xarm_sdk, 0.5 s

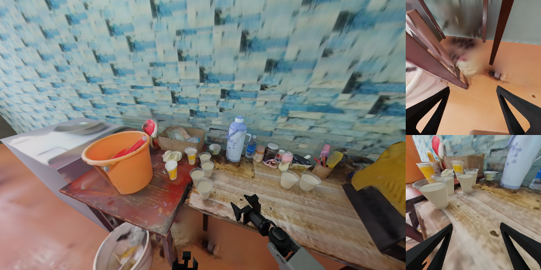R 508 -134 61, 88 42 -23, 43 -90 0, 88. L 376 162 -301, 79 10 -61, 1 -99 -14, 90. Base. Camera 148 60 657, 88 0 -48, 0 -100 0
right.set_servo_cartesian([507.6, -133.6, 60.6, 179.9, -76.7, 25.6])
right.set_gripper_position(834)
left.set_servo_cartesian([375.7, 161.7, -301.1, -167.2, -51.3, -9.2])
left.set_gripper_position(846)
base.move(0.0, 0.0, 0.0)

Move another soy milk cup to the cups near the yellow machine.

right.set_servo_cartesian([504.1, -78.1, 64.6, 178.8, -76.8, 30.2])
right.set_gripper_position(850)
left.set_servo_cartesian([375.6, 161.6, -301.4, -167.2, -51.3, -9.2])
